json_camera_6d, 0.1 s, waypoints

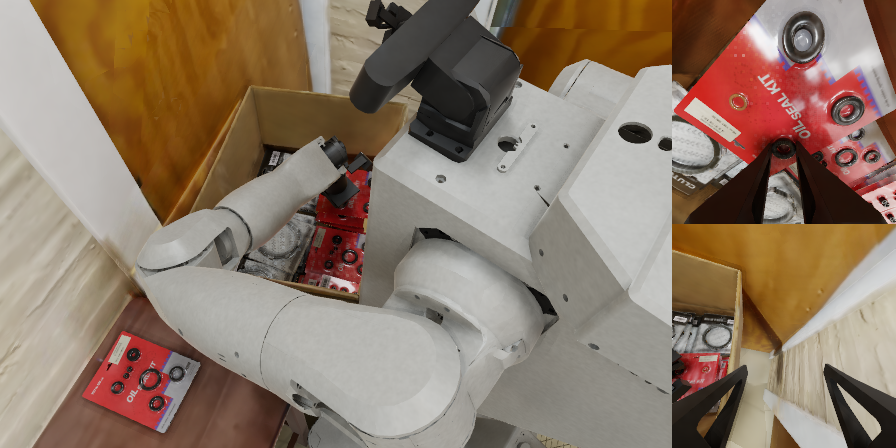R 86 -394 1120, -64 -7 77, 27 -96 13, 89. L 8 -58 1268, 11 40 91, 63 68 -38, 28. Camera 979, 0 -51 -86
{"right": {"position": [0.086, -0.394, 1.120], "rotation": [-0.725, -0.286, -0.627, 0.266, -0.955, 0.129], "gripper": 0.089}, "left": {"position": [0.008, -0.058, 1.268], "rotation": [0.772, -0.612, 0.172, 0.625, 0.682, -0.380], "gripper": 0.028}}

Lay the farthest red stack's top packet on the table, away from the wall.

{"right": {"position": [0.086, -0.394, 1.121], "rotation": [-0.721, -0.286, -0.631, 0.266, -0.955, 0.130], "gripper": 0.089}, "left": {"position": [0.008, -0.058, 1.269], "rotation": [0.775, -0.608, 0.175, 0.621, 0.680, -0.388], "gripper": 0.000}}
